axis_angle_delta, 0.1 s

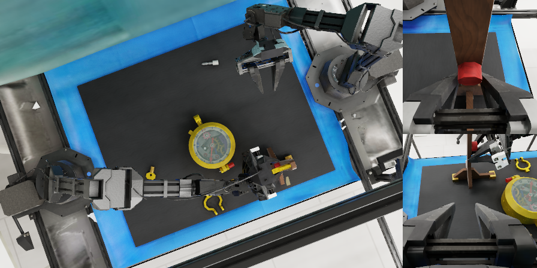R 36 -206 206, -88 10 -46, 11 99 1, 24. L -187 -168 110, -2 -87 -50, -100 1 2, 26. Camera -108 43 1361, 7 -2 -100, -35 -94 0

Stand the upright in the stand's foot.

right position: 0.0 0.0 0.0; rotation: -0.76 0.64 0.11 0.1; gripper: 2.5
left position: -0.1 0.1 -0.8; rotation: 0.64 -0.63 -0.44 0.6; gripper: 0.0
